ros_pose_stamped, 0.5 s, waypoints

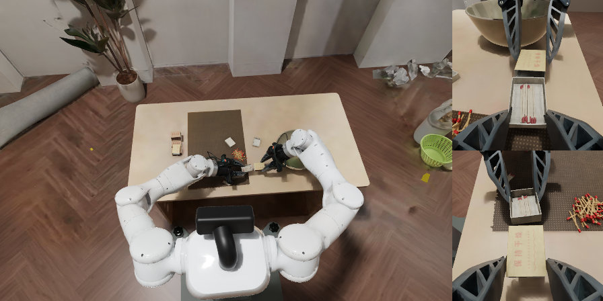R 458 -185 68, -4 61 -79, 100 3 -3, 37. L 446 -87 58, 16 -85 -50, -98 -18 0, 32. Camera -118 -1 1262, 49 -1 -87, -3 -100 -1
right_pose: {position: {x: 0.4576, y: -0.1853, z: 0.0676}, orientation: {x: -0.661, y: -0.678, z: -0.215, w: 0.240}}
right_gripper: {position: 0.0368}
left_pose: {position: {x: 0.4464, y: -0.0868, z: 0.0583}, orientation: {x: 0.666, y: -0.554, z: 0.386, w: 0.317}}
left_gripper: {position: 0.0317}

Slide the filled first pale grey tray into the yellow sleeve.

right_gripper: {position: 0.0347}
left_pose: {position: {x: 0.4468, y: -0.0965, z: 0.0607}, orientation: {x: 0.671, y: -0.547, z: 0.383, w: 0.323}}
left_gripper: {position: 0.0287}
